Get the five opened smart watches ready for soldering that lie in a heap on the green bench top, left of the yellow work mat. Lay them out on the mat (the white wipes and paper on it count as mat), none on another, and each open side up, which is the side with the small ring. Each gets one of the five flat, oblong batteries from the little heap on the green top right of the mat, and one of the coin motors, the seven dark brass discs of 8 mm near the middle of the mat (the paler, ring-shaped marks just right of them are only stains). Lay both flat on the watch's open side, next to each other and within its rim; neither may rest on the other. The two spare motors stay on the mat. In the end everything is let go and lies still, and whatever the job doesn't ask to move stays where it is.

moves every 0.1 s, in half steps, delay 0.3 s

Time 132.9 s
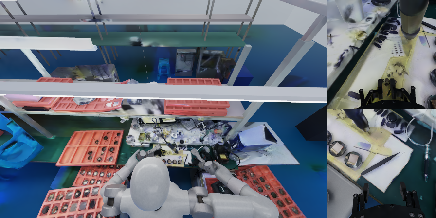C549 R554800347465582546580500560059e608696261 L491814376579550534539500408015e396758291

L511500505
L508502503
L502502502
L500502500500500500485
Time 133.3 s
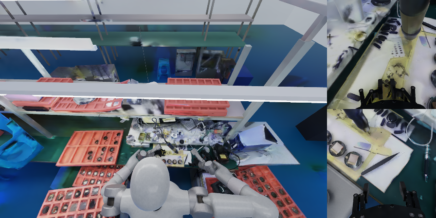C549 R554800347465582546580500560059e608696261 L492815376579550534539501408015e397758291

L500502500500500500485
L500502500500500500492
L500500500500502500494
L500500500500502500494
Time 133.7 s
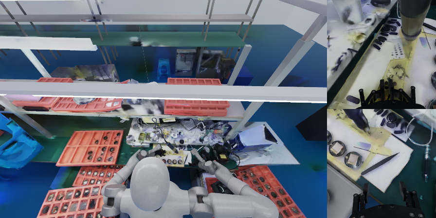C549 R554800347465582546580500560059e608696261 L493815376579550534539501408007e397758291

L500500500500500500494
hold
hold
hold
